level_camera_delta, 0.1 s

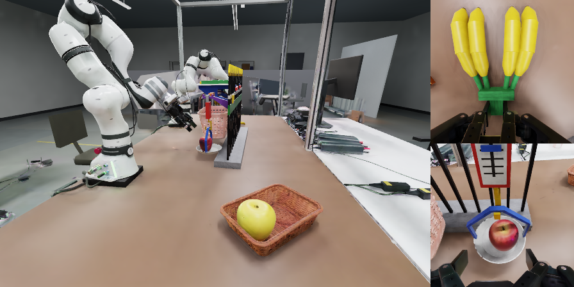R -122 281 1097, 70 70 -14, -19 0 -98, 88. L 158 432 1836, 2 100 1, 74 -1 -67, 21. Camera 454, 0 32 95, 100 0 0

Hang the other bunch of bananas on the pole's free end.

R500500500500500500501 L496452504501501501480
